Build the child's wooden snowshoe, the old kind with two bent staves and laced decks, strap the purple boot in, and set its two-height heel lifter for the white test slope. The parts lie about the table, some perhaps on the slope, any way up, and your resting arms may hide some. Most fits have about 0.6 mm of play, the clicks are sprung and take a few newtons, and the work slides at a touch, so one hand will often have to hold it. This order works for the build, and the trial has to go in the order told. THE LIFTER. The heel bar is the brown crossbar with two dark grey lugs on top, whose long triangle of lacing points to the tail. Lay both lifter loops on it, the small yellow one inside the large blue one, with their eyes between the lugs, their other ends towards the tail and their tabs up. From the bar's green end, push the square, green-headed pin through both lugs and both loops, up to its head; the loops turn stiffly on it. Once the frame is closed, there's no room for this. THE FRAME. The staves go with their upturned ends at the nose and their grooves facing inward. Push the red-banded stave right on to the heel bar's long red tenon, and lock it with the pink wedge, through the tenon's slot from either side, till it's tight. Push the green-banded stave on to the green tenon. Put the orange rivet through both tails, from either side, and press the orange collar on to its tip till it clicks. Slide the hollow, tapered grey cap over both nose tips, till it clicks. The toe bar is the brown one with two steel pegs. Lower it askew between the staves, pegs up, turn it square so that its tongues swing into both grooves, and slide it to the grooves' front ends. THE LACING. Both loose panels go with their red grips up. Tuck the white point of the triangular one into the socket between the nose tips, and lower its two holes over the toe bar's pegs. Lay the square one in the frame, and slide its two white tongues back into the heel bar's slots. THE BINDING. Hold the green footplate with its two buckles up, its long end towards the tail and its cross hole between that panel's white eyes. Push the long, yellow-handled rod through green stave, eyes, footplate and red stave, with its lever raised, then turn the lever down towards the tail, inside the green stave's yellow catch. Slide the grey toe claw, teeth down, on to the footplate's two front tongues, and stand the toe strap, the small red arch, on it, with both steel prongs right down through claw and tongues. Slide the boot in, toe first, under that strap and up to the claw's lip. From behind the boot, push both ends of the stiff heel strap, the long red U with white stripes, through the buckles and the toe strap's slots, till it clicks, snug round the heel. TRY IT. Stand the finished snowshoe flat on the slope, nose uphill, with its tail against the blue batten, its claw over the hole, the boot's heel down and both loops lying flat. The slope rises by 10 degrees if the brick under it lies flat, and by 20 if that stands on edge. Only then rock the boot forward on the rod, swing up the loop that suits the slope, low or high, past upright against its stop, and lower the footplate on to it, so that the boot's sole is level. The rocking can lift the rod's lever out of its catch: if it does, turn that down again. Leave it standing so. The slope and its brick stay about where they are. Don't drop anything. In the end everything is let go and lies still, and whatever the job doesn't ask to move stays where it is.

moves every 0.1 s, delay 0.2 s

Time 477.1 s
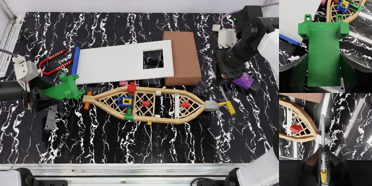C563 R568649334485597521597510523006 L438653326584542534540494408058

R473496471503506511495 L530505506498505504490
R472494472504506512495 L528504509499504505490
R471495472504507512495 L529504510499504505490
R468498465503507513495 L538504509499506505490
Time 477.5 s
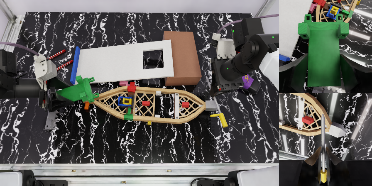C563 R561648323479595523597517517006 L450654325586544524531492405058

R472497471503506512495 L531503509500505504490
R472497473503507512495 L529503513500504504490
R471500473503507513495 L531503516500504505490
R466504467502507514495 L539503517500506505490
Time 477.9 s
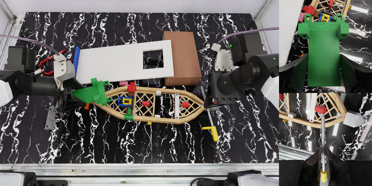C563 R555648313473593527596525512006 L461654323587547515522490403058

R471502474502506512495 L533501517502504504490
R469507481501507512495 L532501518503503504490
R467515486500507512495 L534501519503504504490
R462525484498507513495 L542502519503506504490
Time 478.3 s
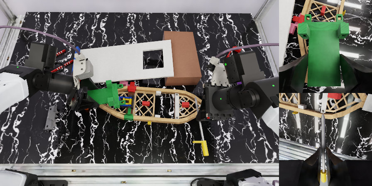C563 R547649303467590529594532507006 L472655323587549506514487402058

R469518488499506511495 L535502519503504503490
R469517495501506512495 L533506518503503502490
R467519501502506512495 L534509518503503502490
R463527499501505512495 L542511519504505502490
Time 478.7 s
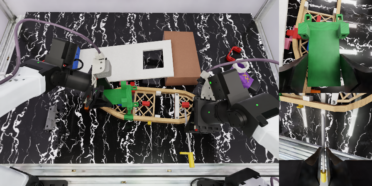C563 R540657297463589526593538503006 L483656323586551498506486401058

R468522500500504510495 L537510518504504501490
R469520503501505510495 L534510518505503501490
R471517505502505510495 L530510519505502500490
R472519502502504510495 L531510519506502500490
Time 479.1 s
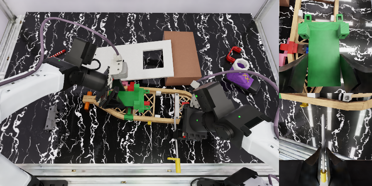C563 R531665295457587525590544498006 L494660323585552490498483401058

R475517502501504508495 L529510518506502500490
R478513504502504508495 L525509517506501500490
R481509505502504507495 L521506518506500500490
R484507504503503506495 L519505518506500500490
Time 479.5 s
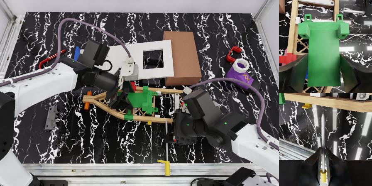C563 R525672293453585525587549496006 L501663323584552486494483402058

R487506503502503505495 L517504517506500500490
R488506503502502505495 L517505516505500500490
R490507502502502504495 L516505516505499500490
R490508501501501504495 L516505516505499500490
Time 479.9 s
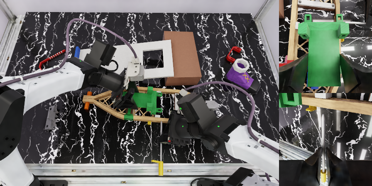C563 R521674293451583526585552494006 L504664324584552485492484402058

R491507500501501504495 L515504515505499499490
R493505501502501503495 L513503515506499499490
R495502501502501503495 L511502515506499499490
R496501501502500502495 L509501515506499500490
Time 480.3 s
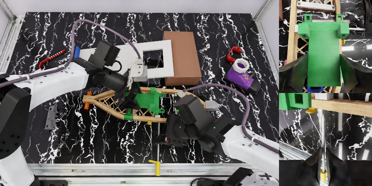C563 R520676293450583526584553493006 L506666324584552484491483402058

R497501501 L509501515505499500490
R497501500 L508502514505499500490
R498501500 L508503513505499500490
L506503511504499500490
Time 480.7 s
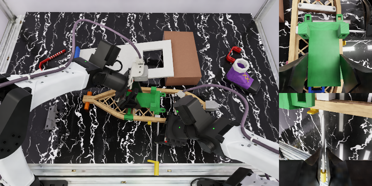C563 R519676294449582527584554493006 L507665325584551484491484402058

L504501508503499500490
L503498506503499500490
L501498504
hold
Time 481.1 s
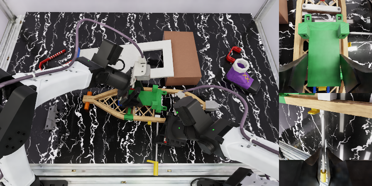C563 R518676294448581528583555494006 L508666328584552486492487401058

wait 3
L501502498499500499490
L501504497
L501506496499501499490
L501509493498502499490
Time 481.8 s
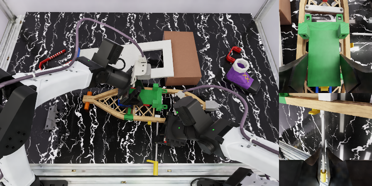C563 R518676294448581528583555494006 L509666328584552488493489401058

L501513491497502499490
L500515490496502499490
L499514489495502500490
L498512489495502500490
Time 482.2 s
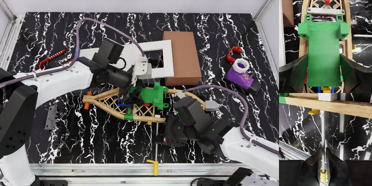C563 R518676294448581528583555494006 L510666329585551489492491401058

L498510489496502500490
L498508489496502500490
L498508489496502500490
L498509489496502500490
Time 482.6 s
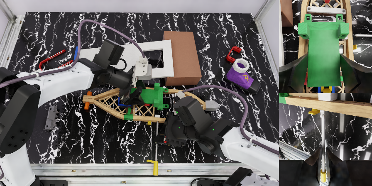C563 R518676294448581528583555494006 L510667329585551488492490401058

L498508490496502500490
L499505493497501499490
L500501496
L501499498
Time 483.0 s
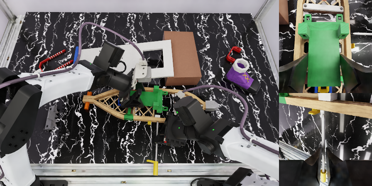C563 R518676294448581528583555494006 L509670327585552486491487401058

L501498500
L501498501
hold
hold
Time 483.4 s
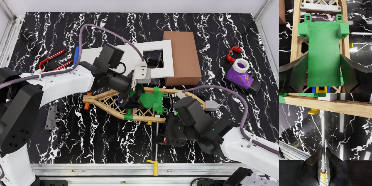C563 R518676294449581528583555494006 L509670326585551485491487401058

hold
L499500500500500501490
hold
L499505500
L499509500
L499509502
L500509504
L500507505
L500504507
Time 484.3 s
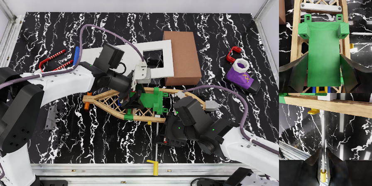C563 R518676293449581528583555494006 L509671326585551485491486401058

L500500507
L501498508
L501498507505501500490
L501500506509500499490
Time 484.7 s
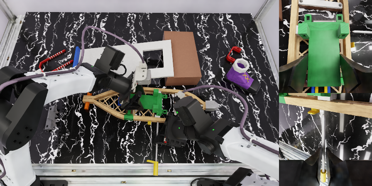C563 R518676293449581528583555494006 L509673326584551484491484402058

L500501505513500499490
L500503503515500499490
L499504502513499501490
L499506503511499502490
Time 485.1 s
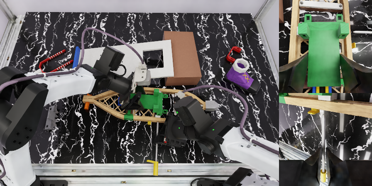C563 R518676293449581528583555494006 L510673326586549486490490401058

L498508503508498503490
L496510503506498504490
L495510503505498505490
L494510503504498506490
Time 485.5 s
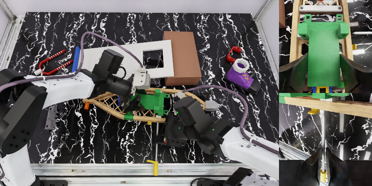C563 R518676293449581528583555494006 L511672326587547488488496401058

L494510503504497506490
L494510503504497506490
L494510503504497506490
L494510503504497506490
L494510503503497506490
L494509503502498506490
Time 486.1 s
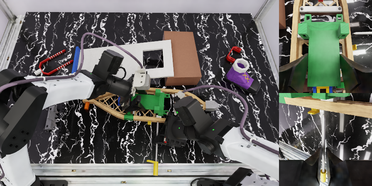C563 R518676293449581528583555494006 L511672326588547488488497401058

L494510503501497505490
L494510503501497505490
L494510503500497505490
L494505503500497506490
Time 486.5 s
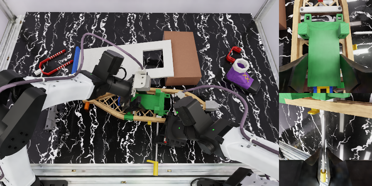C563 R518676293449581528583555494006 L511672326587548489488499401058

L494500504499496506490
L496495504496497507490
L498491504491497506490
L498491504488498505490
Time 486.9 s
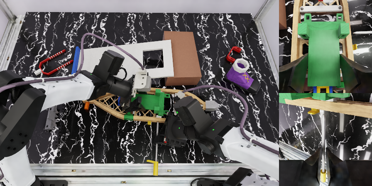C563 R518676293449581528583555494006 L511672325586550490489499401058

L499492504486498503490
L501492504489499500490
L501492505491499498490
L501495504493499497490
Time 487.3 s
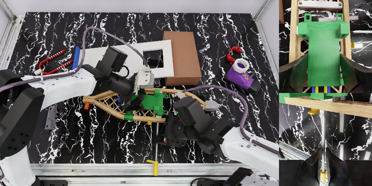C563 R518676293449581528583555494006 L510672325582556487490491401058

L502498504494499496490
L502499504494499496490
L502499506494499496490
L502499507495500496490
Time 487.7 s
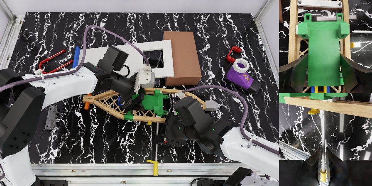C563 R518676293449581528583555494006 L510672325582556487491490401058

L503499509495500496490
L503499510495499497490
L502498509496499497490
L501498508496499498490
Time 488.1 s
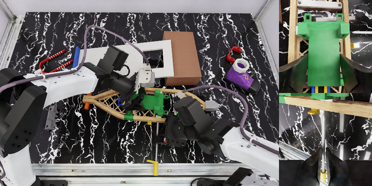C563 R518676293449581528583555494006 L511672326582555485490489401058

L500498508496499498490
L500498508496499498490
L500498508497499497490
L500497507497499497490
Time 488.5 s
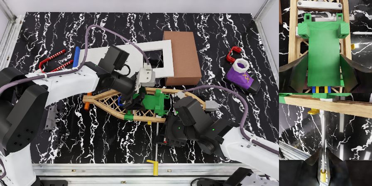C563 R518676293449581528583555494006 L511672326582555484490487401058

L500497506
L500496505
L501496503
L502493501
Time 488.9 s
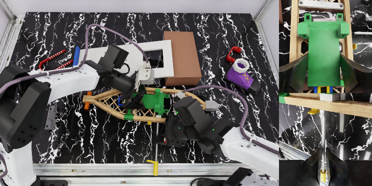C563 R518676293449581528583555494006 L510673327583554484490485402058

L503493500
L503493500
L503493501
L503493501
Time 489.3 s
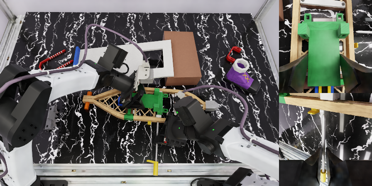C563 R518676293449581528583555494006 L510674327583554484491484402058

L503493501
L503494500
L503495500
L502495500
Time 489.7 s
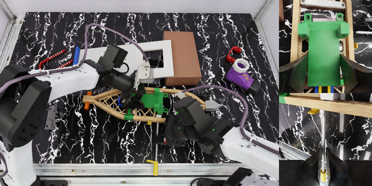C563 R518676293449581528583555494006 L510673328583553484491484402058

L502495500
L502495501
L502496500
L501496501
L501497501
L500497501
L500498500
hold
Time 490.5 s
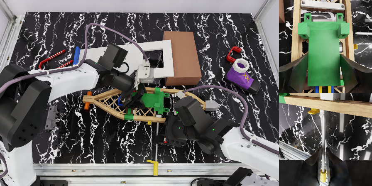C563 R518676293449581528583555494006 L511673328583553483490484402058

hold
hold
hold
hold
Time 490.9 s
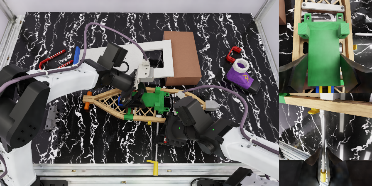C563 R518676293449581528583555494006 L511672328584552484490485402058

L498503500504499501490
L497504500508499501490
L496505499510499501490
L495507500511498502490
L496511499511499502490
L497514498510499503490
L498515497508499503490
